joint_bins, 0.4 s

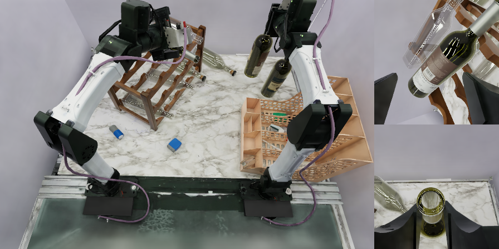R joints 2 104 107 -19 3 -1, 550 -295 354, 96 -2 -27, -1 -100 2, 29. L joints -26 93 103 -32 7 62, 446 101 374, 77 -51 -39, -56 -24 -80, 87. Camera -146 20 843, 47 -1 -88, 2 -100 2

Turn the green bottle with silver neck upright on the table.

123 175 183 112 126 128 0 160 158 151 114 137 212 254
